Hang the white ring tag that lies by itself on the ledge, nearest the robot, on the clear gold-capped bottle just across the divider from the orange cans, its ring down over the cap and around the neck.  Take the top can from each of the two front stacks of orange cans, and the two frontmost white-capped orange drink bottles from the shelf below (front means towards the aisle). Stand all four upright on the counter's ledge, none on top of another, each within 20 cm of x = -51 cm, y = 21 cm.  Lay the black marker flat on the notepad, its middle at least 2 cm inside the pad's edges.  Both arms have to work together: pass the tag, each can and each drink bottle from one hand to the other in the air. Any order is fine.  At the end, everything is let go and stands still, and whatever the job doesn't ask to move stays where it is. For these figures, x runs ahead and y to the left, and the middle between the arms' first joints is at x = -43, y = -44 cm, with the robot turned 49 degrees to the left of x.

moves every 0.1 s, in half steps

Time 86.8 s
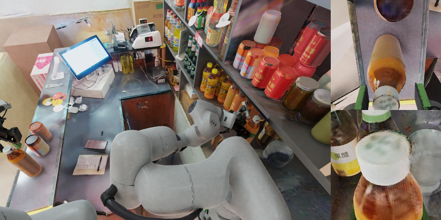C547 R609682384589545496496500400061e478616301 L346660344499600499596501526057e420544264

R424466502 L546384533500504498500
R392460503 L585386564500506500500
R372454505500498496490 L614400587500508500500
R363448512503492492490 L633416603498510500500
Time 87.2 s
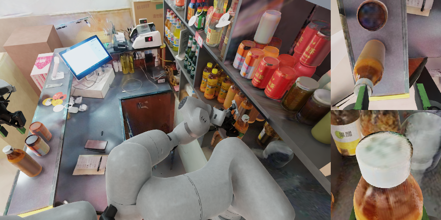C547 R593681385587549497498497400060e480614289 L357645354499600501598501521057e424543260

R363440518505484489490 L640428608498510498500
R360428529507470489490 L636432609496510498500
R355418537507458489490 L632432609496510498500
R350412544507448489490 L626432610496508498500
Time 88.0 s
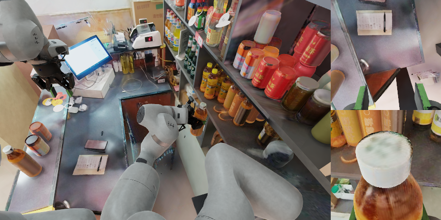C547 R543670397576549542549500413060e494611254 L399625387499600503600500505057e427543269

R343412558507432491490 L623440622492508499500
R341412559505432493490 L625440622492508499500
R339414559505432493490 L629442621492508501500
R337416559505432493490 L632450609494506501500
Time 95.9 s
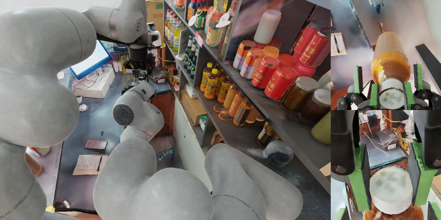C547 R471644419503545589600502496088e500584261 L472629415499600499600501495030e438552301

R512518497 L502472504
R511518467 L497476528
R508516439 L491480553498498498490
R530512424 L453498517496496498490
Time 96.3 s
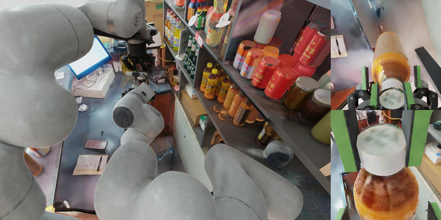C547 R472646416504546589600499496088e502584259 L471624417499600502600501497030e437552300

R556502420 L419518476496494498490
R573496448502504504500 L388536427496492498490
R580496478503506506500 L372540387496490498490
R556496496503506506500 L367536359498490498490
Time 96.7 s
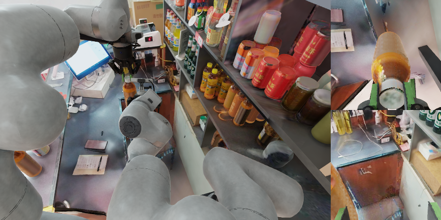C547 R480646408505546589600497496088e509584251 L455628412499600499600501502030e434549295

R533496505503504508500 L367532345500490498490
R513498505501502508500 L369530343502490498490
R502498502501500508500 L373532344504490496490
R500498502501500508500 L376536350504490496490
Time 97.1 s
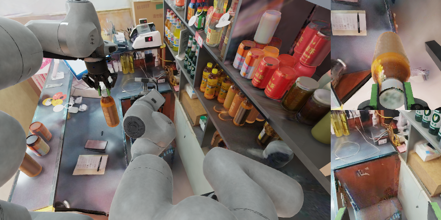C547 R483646408505546589600497496088e509583251 L433632391498600498600502508030e430544274

R502500502501500506500 L376538354504490496490
R502500502501502506500 L379536358504490496490
R502500502501502506500 L377534362504490498490
R502500502501502506500 L376532366504492500490
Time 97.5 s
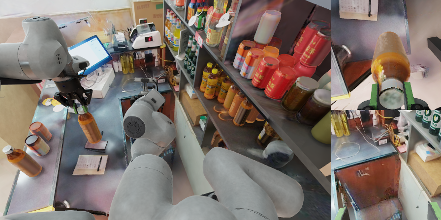C547 R483646408505546589600497496088e509583251 L413636371501600497599499516030e429544256

R502500502501502506500 L372530366504492502490
R502500502501502506500 L368530367504492504490
R502502502501500506500 L368528369505492506490
L368528369505494506490
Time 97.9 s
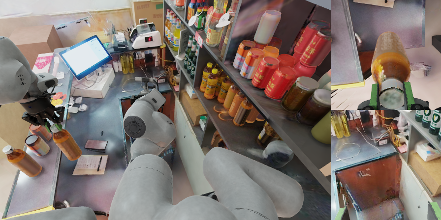C547 R483645408505545589600499495088e509583251 L392641351502600498598499522030e430546243

R502504500 L368528371505494506490
R500506500 L375530382505494506490
R500506500 L383530396503496506490
R500506500 L395532416502498504490
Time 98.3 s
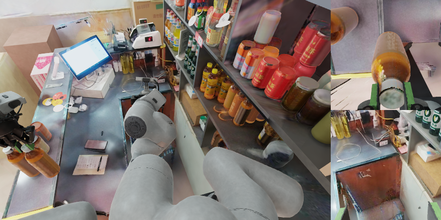C547 R483645408505545589600500495088e509583251 L373646333502600499596498527030e433549234

R500506500 L405534435
R500506500 L408540451
R500506500 L407546459499502506490
R498508500 L417546470497504506490
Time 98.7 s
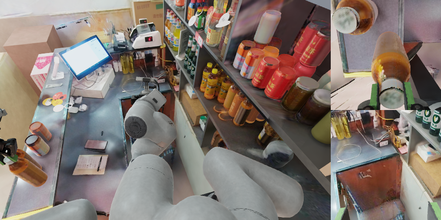C547 R483645408504545589600500495088e509583251 L361650324502600503596497528030e432549234

R498508500 L425544476495504507490
R498506500 L446532487492504505490
R498506500 L463520494492504505490
R498504498 L474508499494504505490
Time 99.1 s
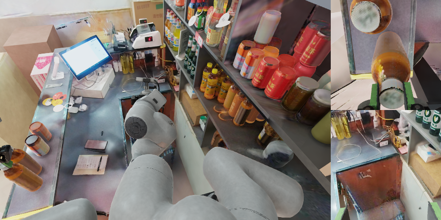C547 R483645409504545589600500495088e509584251 L356655322502600502596497529030e430548238

R498504498 L476500500494504505490
R498504498 L476496500495504507490
R498504498 L478496500495504507490
R498504498 L478498500494504505490
R498504498 L478498500494504505490
R498504498 L478498500494504505490
R498504498 L478498500494504505490
R498504498 L478498500494504505490
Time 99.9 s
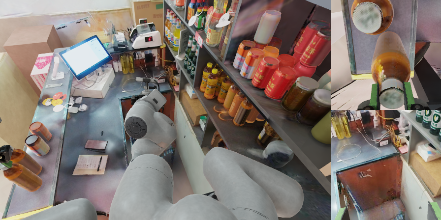C547 R483646408504545589600500495088e509583251 L355655322502600502596498528030e430547238

L480498500496504504490
L486500499
L492502501
hold
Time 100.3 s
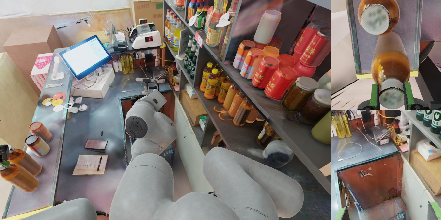C547 R483646408504546589600501495088e509583252 L353655322500600500596500527030e429547240

hold
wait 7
L502510500
L502520500
L502530500
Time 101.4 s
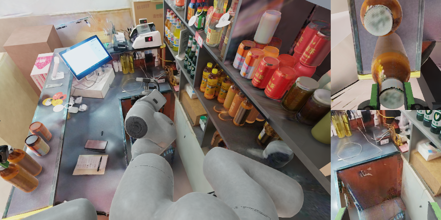C547 R483646408504546589600500496088e509583252 L352656322500600500596500527030e429547240

L506538499
L508540499
L510540499
L508528499
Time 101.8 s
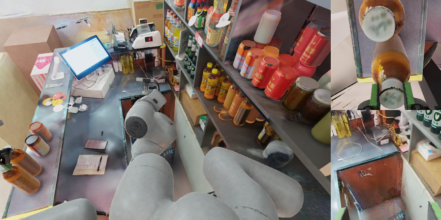C547 R483646408504546589600500496088e509583252 L352660322499600500596500527030e427546243

L508518499
L510514497500500498528
L510514497500500498528
L510514497500500498528
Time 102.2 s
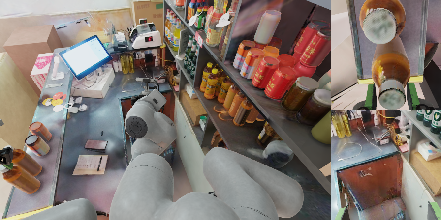C547 R483646408504546589600500496088e509583252 L351661323499600500596501527045e427546243

L512514497498500498519
L512516495498500498507
L512516495
L512516495
L512516495
L511516493
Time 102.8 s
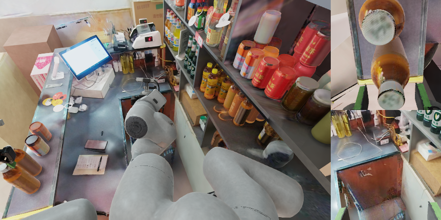C547 R483646408504546589600500496088e509583252 L352661323499600500596501526058e427546243

L510514495
L508510495
L504506498
L504478498500498500510
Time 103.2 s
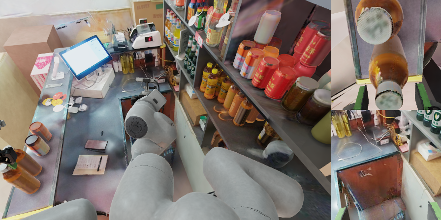C547 R483646408504546589600500496088e509583252 L352662322500600500596500526058e427546243

L504450498500498500510
L504414498500498500522
L506382497500498500514
L510384497502498500518
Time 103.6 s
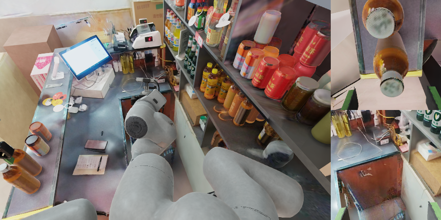C547 R483646408504546589600500496088e509583252 L351653323499600498597501526081e428546241

L512398497504498500507
L516434494504496498505
L517464494
L518482496
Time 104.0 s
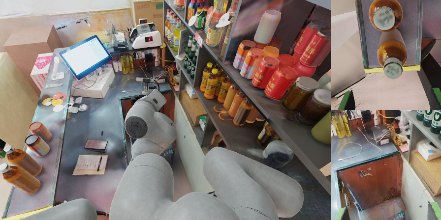C547 R483646408504546589600500496088e509583252 L351644322498600500597502525087e431548237

L518490498
L518490498
L518490498
L518490498
L518490498
L518490498
L514490499
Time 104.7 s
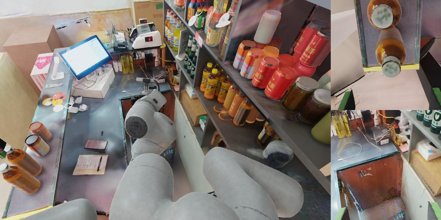C547 R483646408504546589600500496088e509583252 L352644322499600499597501526087e431548236

L512490501
L508490501
L506494501
L504494502
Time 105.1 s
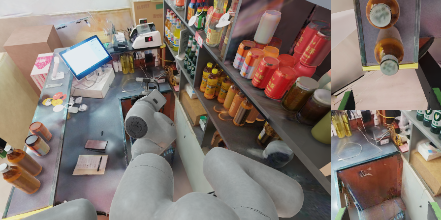C547 R483646408504546589600500496088e509583252 L352643322499600499596501526087e431548236

L504496502
L504496502
L504496502
L504496502
L504496502
L504496500
hold
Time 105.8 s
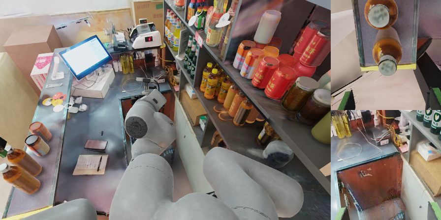C547 R483646408504545589600500496088e509583252 L353643322500600500596500527087e431548236

hold
hold
hold
hold
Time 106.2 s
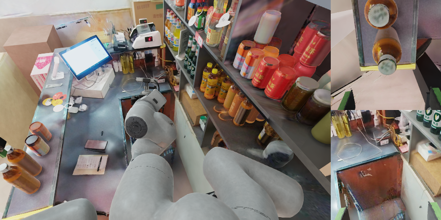C547 R483646408504545589600500496088e509583252 L353642322500600500596500527087e432548236

hold
hold
hold
hold
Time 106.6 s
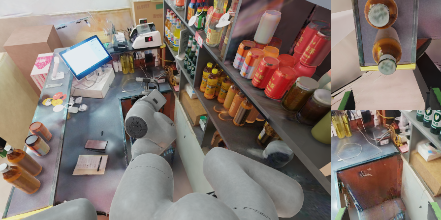C547 R483646408504545589600500496088e509583252 L353642322500600500596500528087e432548236

hold
hold
hold
hold
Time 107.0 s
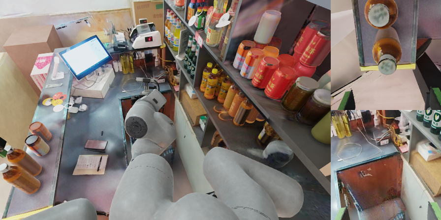C547 R483646408504545589600500496088e509583252 L353642322500600500596500528087e432548236

done
